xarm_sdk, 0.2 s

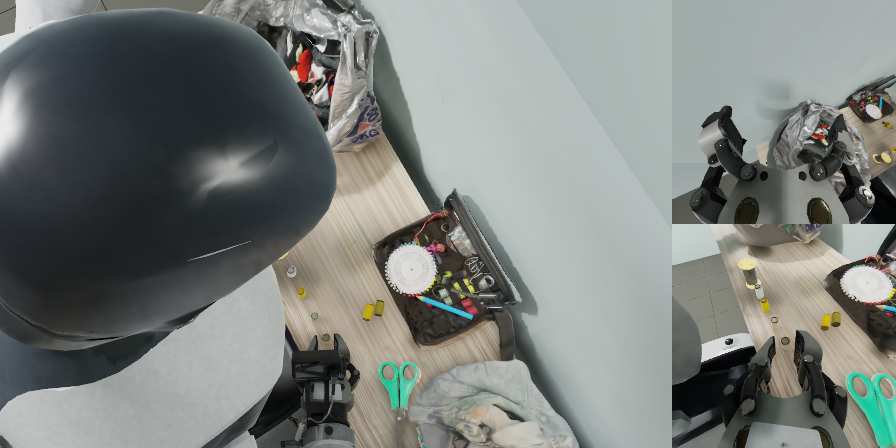R 163 -73 26, 40 83 -38, 90 -44 0, 26. L 353 438 329, 88 -38 -30, -39 -92 1, 121. Camera 122 -185 1204, 12 22 -97, 88 -47 0
right.set_servo_cartesian([163.2, -73.2, 25.7, -179.3, -67.7, 63.5])
right.set_gripper_position(184)
left.set_servo_cartesian([352.5, 437.9, 329.0, 178.1, -72.7, -21.3])
left.set_gripper_position(850)

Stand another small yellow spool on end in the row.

right.set_servo_cartesian([162.3, -83.5, 35.7, -179.9, -67.0, 64.2])
right.set_gripper_position(188)
